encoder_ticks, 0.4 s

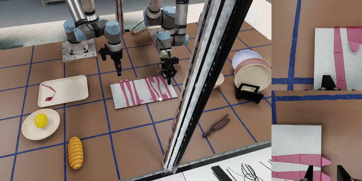R joints 106 -83 125 -140 -92 104, 431 -126 87, 14 1 -99, -99 -1 -14, 36. L joints -98 -118 -133 17 95 -8, 542 184 24, 58 0 -82, 1 -100 1, 0. Camera 1324 -241 918, -65 16 -75, 25 97 0
3248,1104,3474,450,997,3236,36,929,708,534,2240,3126,1962,0

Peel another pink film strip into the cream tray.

3266,1162,3489,380,990,3264,36,929,708,534,2240,3126,1962,1
